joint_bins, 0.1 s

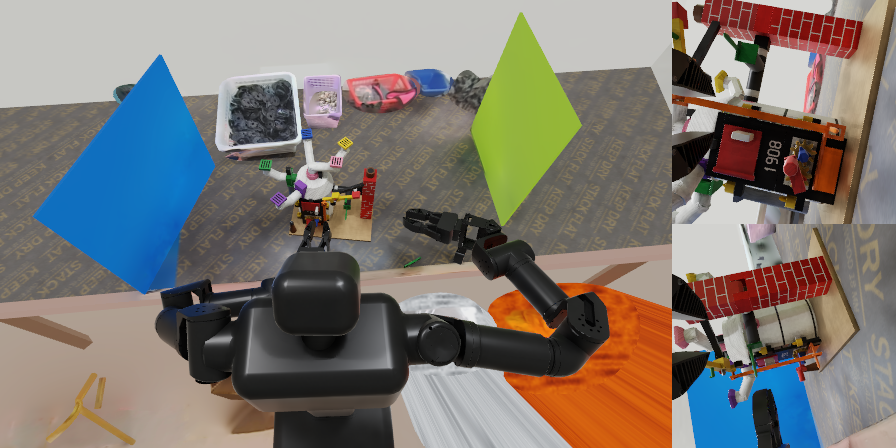R joints 63 -80 -46 -116 102 0 -42, 405 -259 189, 44 87 -22, -84 49 22, 26. L joints -35 42 -82 -133 -140 5 -76, 408 12 156, 98 -17 -5, 16 97 -19, 30. Camera -167 -34 1178, 49 0 -87, -3 -100 -1

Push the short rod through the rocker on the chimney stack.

128 132 123 123 121 112 137 74 133 132 130 128 133 144 136 85
